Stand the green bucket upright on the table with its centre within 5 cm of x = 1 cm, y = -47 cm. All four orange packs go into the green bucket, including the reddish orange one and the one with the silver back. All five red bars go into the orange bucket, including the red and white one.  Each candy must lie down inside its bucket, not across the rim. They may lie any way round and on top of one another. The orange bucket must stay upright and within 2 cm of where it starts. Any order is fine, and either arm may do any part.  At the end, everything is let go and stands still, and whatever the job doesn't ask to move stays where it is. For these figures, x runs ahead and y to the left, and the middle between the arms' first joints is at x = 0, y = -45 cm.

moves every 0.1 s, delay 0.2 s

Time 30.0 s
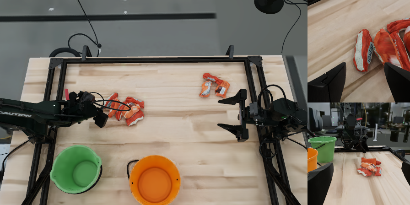C567 R557713328401499511511498599080 L445749354541571558581501442043

hold
hold
hold
hold
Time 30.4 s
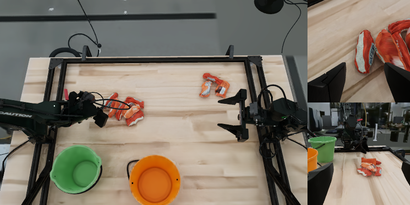C567 R557713328401499511511498599080 L444750355541570558581501442043

L501501501500501500500
L502503502
L501505503500502500500
L501504503
L501504503
L502504503500502500500
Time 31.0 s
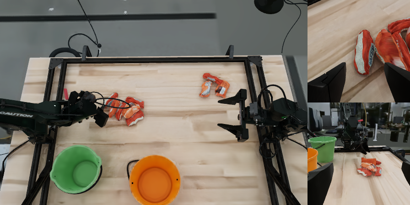C567 R557713328401499511511498599080 L445751356542570557580501440043

L501504503
L501504503
L501504503500502501500
L502504503
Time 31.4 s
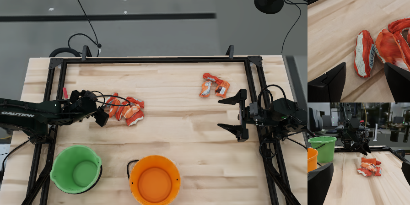C567 R557713328401499511511498599080 L446753357543570556579501438043

L502504503
L502504502500501500500
L501504503
L502504503500502500500
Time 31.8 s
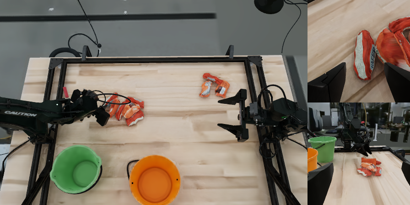C567 R557713328401499511511498599080 L447754358544570556578501437043

L502504503
L502503502
L501504502500501500500
L501505503
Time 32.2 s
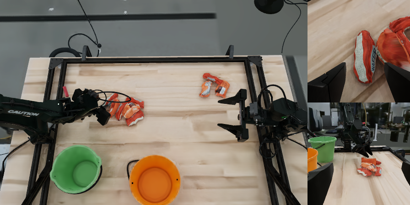C567 R557713328401499511511498599080 L447755359545570555577501436043

L501505503500502500500
L501504503
L501504502500502500500
L501504502
